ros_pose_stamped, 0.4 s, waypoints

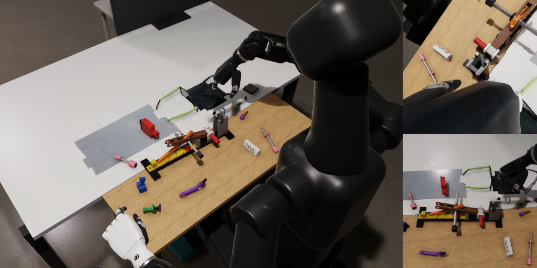R 499 -103 153, -39 22 -89, 75 64 -17, 27, tips -31 84 170, -32 134 177, -33 99 117, -52 101 114, -69 103 109. L 277 395 162, 78 -40 -49, 63 44 64, 24, tips -7 88 173, -7 134 184, 6 98 122, 25 101 123, 44 103 122. Camera -267 552 1054, 55 -39 -74, -58 -81 0
right_pose: {position: {x: 0.4985, y: -0.1035, z: 0.1534}, orientation: {x: -0.425, y: -0.875, z: -0.015, w: 0.230}}
right_gripper: {position: 0.0271}
right_thumb: {thumb_x: -0.0306, thumb_y: 0.0844, thumb_z: 0.1699}
right_index: {index_x: -0.0323, index_y: 0.1344, index_z: 0.1767}
right_middle: {middle_x: -0.0326, middle_y: 0.0986, middle_z: 0.1171}
right_ring: {ring_x: -0.0515, ring_y: 0.1006, ring_z: 0.1136}
right_little: {little_x: -0.0694, little_y: 0.1029, little_z: 0.1086}
left_pose: {position: {x: 0.2766, y: 0.3947, z: 0.1625}, orientation: {x: 0.520, y: 0.687, z: 0.087, w: 0.499}}
left_gripper: {position: 0.0237}
left_thumb: {thumb_x: -0.0074, thumb_y: 0.0883, thumb_z: 0.1728}
left_index: {index_x: -0.0066, index_y: 0.1344, index_z: 0.1841}
left_middle: {middle_x: 0.0062, middle_y: 0.0981, middle_z: 0.1223}
left_ring: {ring_x: 0.0255, ring_y: 0.1005, ring_z: 0.1233}
left_little: {little_x: 0.0439, little_y: 0.1029, little_z: 0.1221}

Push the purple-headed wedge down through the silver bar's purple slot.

right_pose: {position: {x: 0.5004, y: -0.1886, z: 0.0423}, orientation: {x: -0.500, y: -0.843, z: 0.006, w: 0.200}}
right_gripper: {position: 0.0334}
right_thumb: {thumb_x: -0.0306, thumb_y: 0.0847, thumb_z: 0.1699}
right_index: {index_x: -0.0323, index_y: 0.1342, index_z: 0.1766}
right_middle: {middle_x: -0.0325, middle_y: 0.0986, middle_z: 0.1171}
left_gripper: {position: 0.0288}
left_thumb: {thumb_x: -0.0074, thumb_y: 0.0891, thumb_z: 0.1726}
left_index: {index_x: -0.0066, index_y: 0.1336, index_z: 0.1839}
